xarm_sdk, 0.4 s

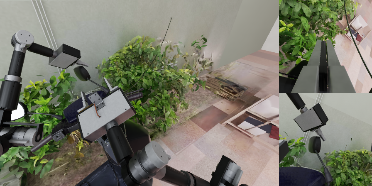R 521 154 1266, 86 47 18, 38 -84 39, 82. L 858 307 1204, 57 -59 -57, -29 -79 53, 0. Base. Camera 140 1 1518, 81 0 -58, 0 -100 0
right.set_servo_cartesian([521.2, 153.7, 1265.7, 64.6, -64.4, 141.9])
right.set_gripper_position(848)
left.set_servo_cartesian([857.5, 307.4, 1204.1, 137.1, -38.7, 9.8])
left.set_gripper_position(0)
base.move(0.0, 0.0, 0.0)

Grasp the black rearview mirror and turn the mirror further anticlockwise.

right.set_servo_cartesian([520.6, 153.7, 1266.1, 64.6, -64.4, 141.9])
left.set_servo_cartesian([842.8, 323.1, 1198.7, 137.7, -37.8, 8.4])
